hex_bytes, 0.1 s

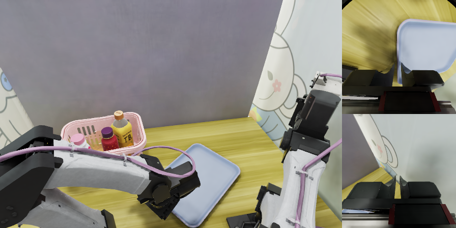R 415 383 507, 54 10 83, 84 0 -55, 11. L -12 613 337, -6 89 45, 64 -31 71, 20. Camera 635, 0 60 80, 100 0 0

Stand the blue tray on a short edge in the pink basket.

800800800800800800E257FC803809800800800C8A
